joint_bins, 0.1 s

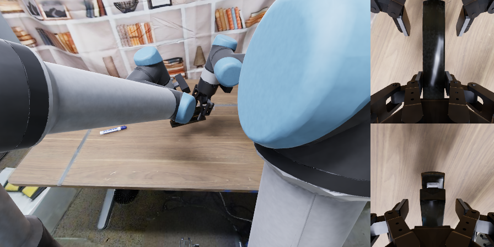R joints -177 -68 97 -114 -73 72, 572 -17 132, -10 28 -95, -94 -33 0, 71. L joints -208 -75 113 -141 -102 41, 545 58 129, 11 -29 -95, -94 -34 0, 31. Camera 28 17 633, 69 2 -73, 2 -100 -1

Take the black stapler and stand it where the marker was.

128 128 128 128 128 128 86 128 128 128 128 128 128 0
